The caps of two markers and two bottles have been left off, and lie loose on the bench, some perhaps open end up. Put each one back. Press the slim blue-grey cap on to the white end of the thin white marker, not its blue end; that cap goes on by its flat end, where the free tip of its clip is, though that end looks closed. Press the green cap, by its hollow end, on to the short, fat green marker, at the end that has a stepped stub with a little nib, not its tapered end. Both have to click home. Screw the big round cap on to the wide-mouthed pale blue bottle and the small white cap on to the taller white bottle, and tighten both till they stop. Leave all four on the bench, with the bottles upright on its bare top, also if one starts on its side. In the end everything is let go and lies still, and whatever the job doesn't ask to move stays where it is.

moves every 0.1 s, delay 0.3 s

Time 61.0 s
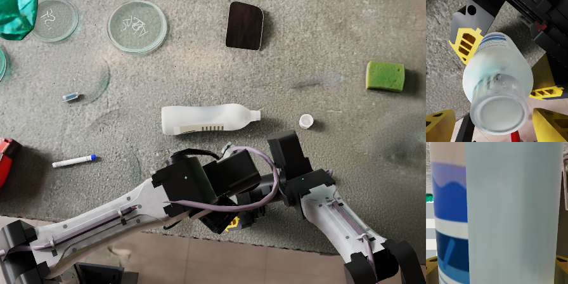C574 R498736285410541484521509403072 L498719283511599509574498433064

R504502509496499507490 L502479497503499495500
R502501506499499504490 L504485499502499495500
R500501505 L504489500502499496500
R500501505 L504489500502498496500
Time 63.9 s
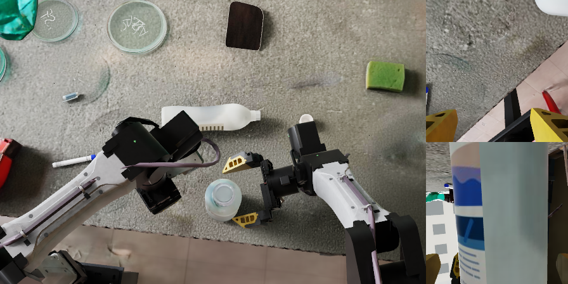C574 R507735289407533482519497402093 L467725293494600500554503416058

R511494504506499502500 L426531525493521508491
R511494504505498502500 L426532523493521510495
R512495504505498501500 L426535521493520511500
R512496505506498501500 L438539511492518510500
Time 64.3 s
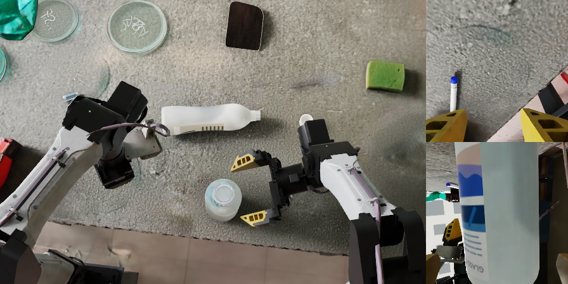C574 R511734290407532482518496402093 L445734304488599496542502409042

R511495504507499501500 L451541502492515509500
R505495502506498501500 L469538493491511506500
R499495499504498501500 L480533488491508505500
R497497498503498501500 L487523487492505503500
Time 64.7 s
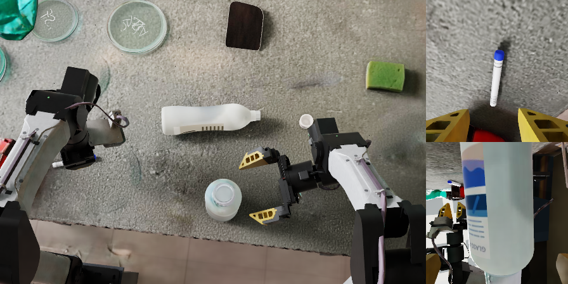C574 R515732290407532481519496402093 L426741314481598500532506405039

R497498498 L491516488494503502500
R498498498 L492511489495501502500
R498498498 L493511489495501502500
R498498498 L493510489495500502500
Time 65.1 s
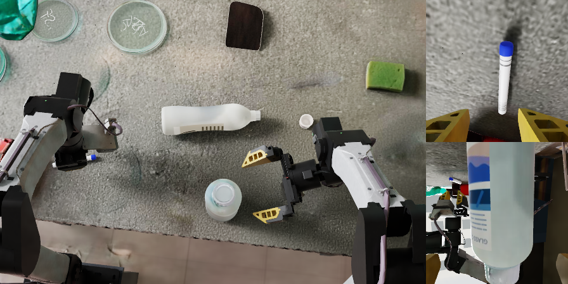C574 R516731291407532482519500402093 L419750315477597499523504403039

R498498498 L493510489495500502500
R498498499 L495508491496500501500
R499498499 L497505494497500501500
R499498499 L499503498
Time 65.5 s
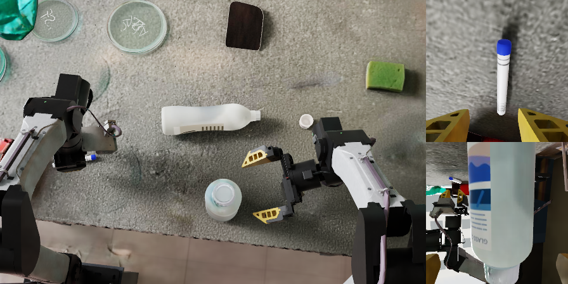C574 R516731291407532482520501402093 L419751314476597498522503403039

R499498499
R499498500
R499498500
R499498500
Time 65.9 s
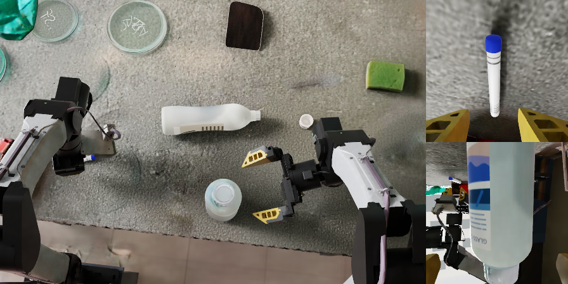C574 R516731291407532481520500402093 L418752312475597495522500403039

R499498500
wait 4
L497509499
L493518498500501500500
L492522495
L493520494
L496513496
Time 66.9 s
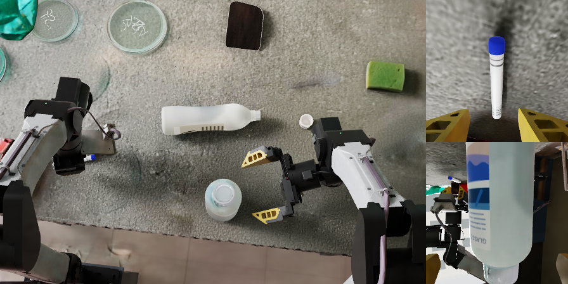C574 R516731291407531481520500402093 L417754313475597496523502403039

L497509497
L498505498499501500487
L498503498500501500487
L499502498500500500493
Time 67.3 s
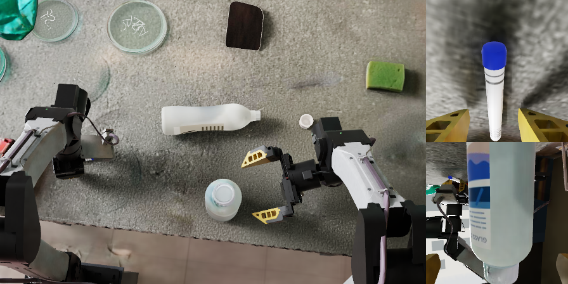C574 R516730291407531481520501402093 L415760312475597495522501403039

L499502498
L499502498
L499502498
L499502498500500499473
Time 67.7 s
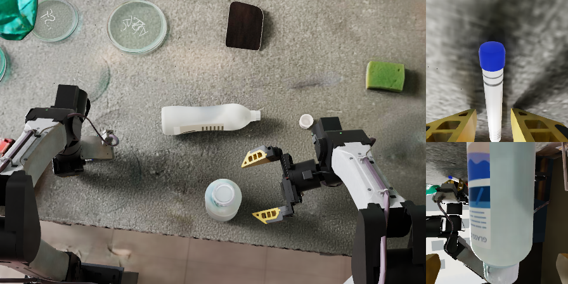C574 R516730291407531481520501402093 L415760312475597495522501402027

L499502498500500499473
L500502498500500499489
L500502498499500499490
L500502498499500499490
L500502498
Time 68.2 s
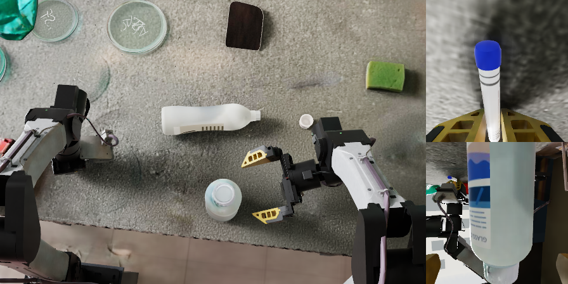C574 R516730291407531481520501402093 L415760312475597495522501402011

L499502498
L499502498
L499502498
L499502498
L499502498
L499502498
L499502498
L500493499500500500490
L500483500
L510475501501508500490
L522468507504516499490
L539473512506530498490
L552482510505541498490
L557490503503547499490
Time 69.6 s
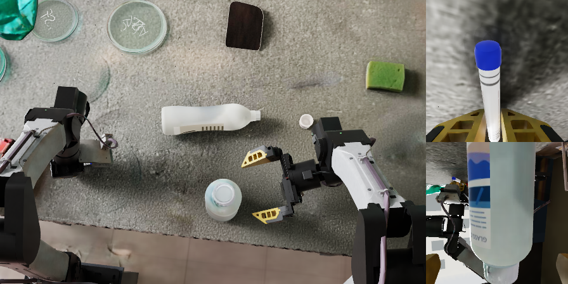C574 R516730291407531481520501402093 L416758308474596491519496402011

L556494497501548499490
L549495492501544500490
L543496493501540500490
L531500494502529500490
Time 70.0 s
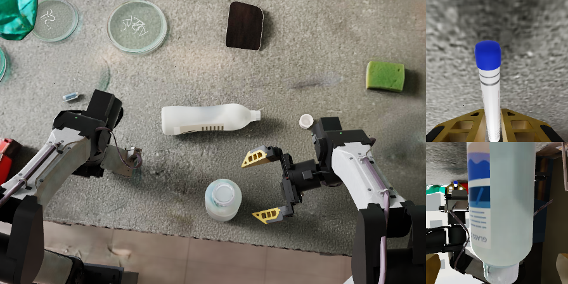C574 R516730291407531481520501402093 L432754310475597505478499402011

L521505497502521499490
L511508497501512500490
L506509498501507500490
L504509498500504500490
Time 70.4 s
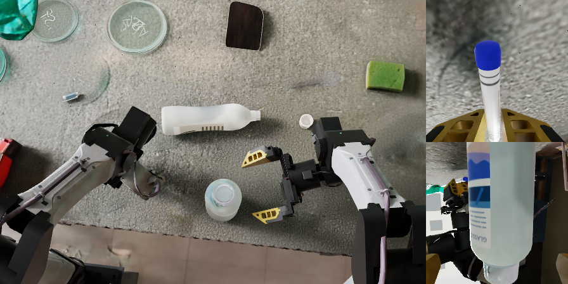C574 R516730291407531481520501402093 L445756308479597514444500417011

L503509497499503500490
L503505497499503501490
L503502498
L503500499500503500522
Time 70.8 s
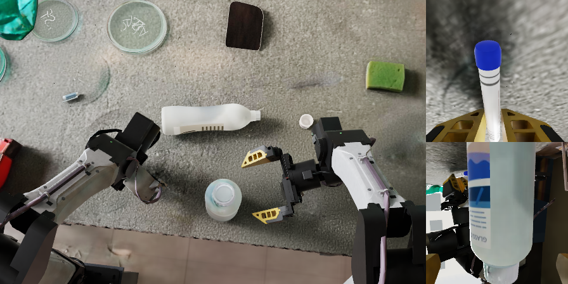C574 R516730291407531481520501402093 L446759308481597517439502421011

L503500499500503500522
L503500498500502500517
L503500498
L503500499
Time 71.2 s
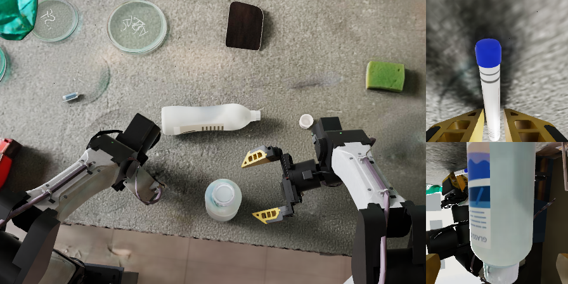C574 R516730291407531481520501402093 L446760307480597516439501421023

hold
hold
hold
hold
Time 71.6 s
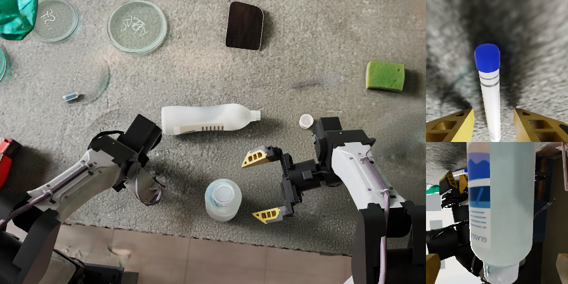C574 R516730291407531481520501402093 L446760307481597516438501422032

hold
R500501501503498497500 L502491498
R500502503506495494500 L503483497
R501504506511490489500 L507468497
R502508507514486486500 L512454502504499498500
R503513509517483483500 L510454513508483495500
R504518509518481482500 L502462520510466495500
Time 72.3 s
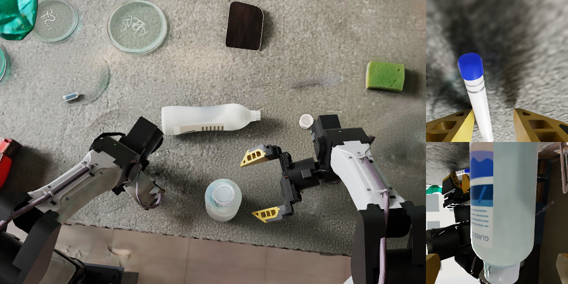C574 R515730291408534480522503403093 L446759304478597513436496423032

R503522510518479482500 L494476523511453495500
R503525511517478482500 L489486524511446496500
R501525512517478483500 L485494522510443498500
R500525513517477483500 L485495522510441498500
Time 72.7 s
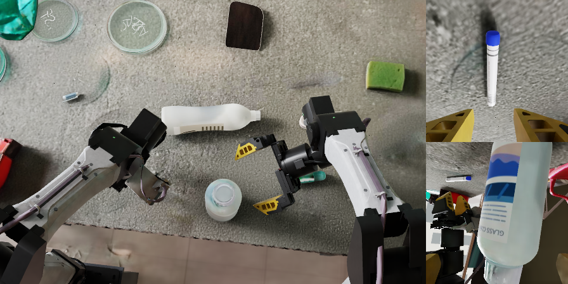C574 R514728294416548475537517408093 L448748304478597513443498418032

R497524514517477484500 L485495523512441499500
R495525515517476485500 L485496523513441499500
R493524515517476486489 L485497522513441500500
R491524515517475487489 L485497522513440500500
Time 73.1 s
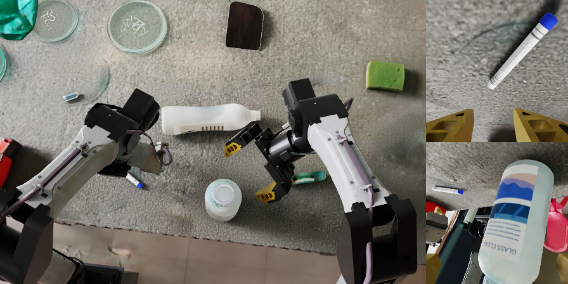C574 R512731299432567470561528426093 L444746311474596506498505400032

R488524515518475488487 L485497523514441501500
R486524516518475488492 L485497523515441502500
R483524516518475488488 L486497522515441502505
R481524517518475489491 L486497522515440502505
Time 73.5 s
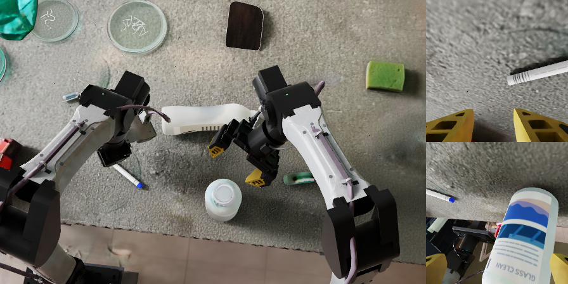C574 R506733303447579470580534451081 L439747317471596499551515415032

R478524516518475490488 L486497523515440503500
R476524516518475490492 L486497524516441503500
R473523515519475491488 L487497524516441502500
R471522514519475491491 L487496523516441502500
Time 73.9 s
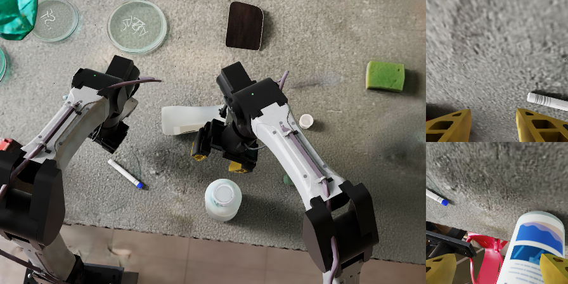C574 R499735305459587473591535477067 L436748322470595495583523450036

R469522513519475491488 L487496524516441502500
R467522512519475491492 L487496525516441502500
R465522510519475492492 L487495526516441502500
R464522508520475492495 L486495526516441502500
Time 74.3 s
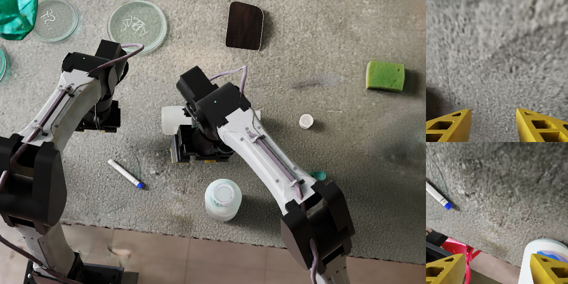C574 R487737308470593481594532509051 L431748328471595491595530505036

R462521505520475493500 L485494526516441502500
R462520503520476493500 L485494526516441502500
R461521501519477493500 L484494527516441501500
R461522500519478493500 L483494528516441501500
